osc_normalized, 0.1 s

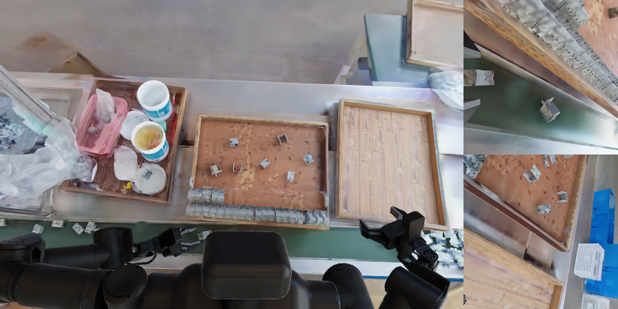R 260 -419 215, 75 35 -56, 40 -92 -4, 107. L 176 159 66, 31 -71 -64, -93 -37 -3, 43. Camera 47 19 1227, 36 2 -93, 5 -100 0

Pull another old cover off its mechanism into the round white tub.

[0.000, 0.000, 0.000, 0.000, 0.000, 0.000, -1.00, -0.007, 0.002, 0.001, 0.000, 0.000, 0.000, 0.18]
